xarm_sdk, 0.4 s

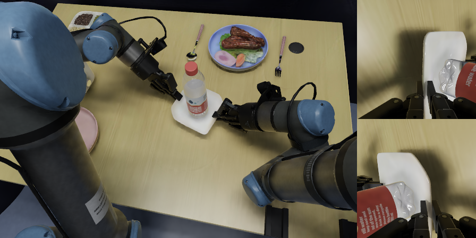R 450 21 49, 26 70 -66, -23 -62 -75, 9. L 500 157 50, -25 -71 -66, -23 -62 75, 8. Camera 74 1 760, 43 17 -89, 20 -98 -9
right.set_servo_cartesian([450.2, 20.8, 48.5, -131.5, -0.1, -20.2])
right.set_gripper_position(86)
left.set_servo_cartesian([500.0, 157.5, 50.4, 131.3, -0.3, -20.0])
left.set_gripper_position(75)

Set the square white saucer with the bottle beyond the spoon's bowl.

right.set_servo_cartesian([464.6, 39.7, 48.7, -131.4, -0.3, -24.3])
right.set_gripper_position(0)
left.set_servo_cartesian([522.8, 172.0, 49.3, 131.1, 0.0, -24.3])
left.set_gripper_position(0)
